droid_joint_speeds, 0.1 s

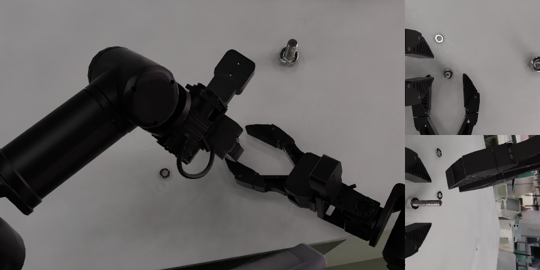R joints -19 -52 63 -99 -42 -12 -3, 474 -65 32, 68 68 -29, 71 -71 0, 64. L joints -85 19 -87 -78 122 70 42, 466 -26 87, 15 -15 -98, -73 -69 -1, 31. Camera 158 59 1033, 33 -6 -94, -17 -98 0

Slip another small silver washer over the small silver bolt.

[0.00, 0.00, 0.00, 0.00, 0.00, 0.00, 0.00, 0.72, 0.00, 0.42, -0.19, -0.43, 0.00, -0.14, -0.05, 0.70]
